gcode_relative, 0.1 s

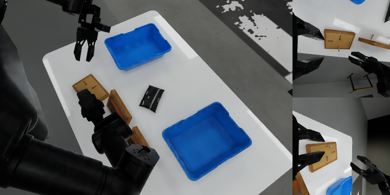R 192 112 85, -4 88 -47, 100 5 1, 33. L 258 281 137, -56 -46 -69, -73 -14 67, 55. Camera 203 -455 934, 24 43 -87, 87 -50 -1

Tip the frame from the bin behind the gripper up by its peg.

T1 G91 G1 X0.3 Y10.0 Z-8.3 A0.0 B0.0 C0.0 S32.2
T2 G91 G1 X0.0 Y0.0 Z0.0 A0.0 B0.0 C0.0 S54.9
